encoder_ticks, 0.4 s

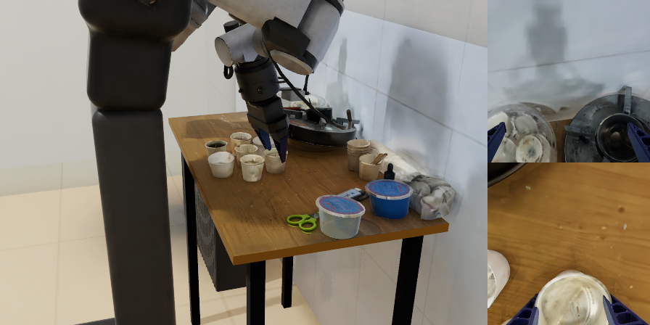R joints -67 -32 86 -116 -37 81 1, 278 -20 39, 33 9 -94, 26 -97 0, 52. L joints -6 21 2 -139 17 80 81, 437 223 223, 81 -12 -57, -16 -99 -1, 103. Camera -120 -1130 512, 25 89 -39, 96 -28 0
1287,1688,3032,732,1625,2970,2060,52,1976,2285,2074,471,2245,2956,2967,103

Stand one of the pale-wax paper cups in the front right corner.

1236,1646,2970,638,1537,3037,2061,45,1977,2297,2068,471,2247,2953,2958,103
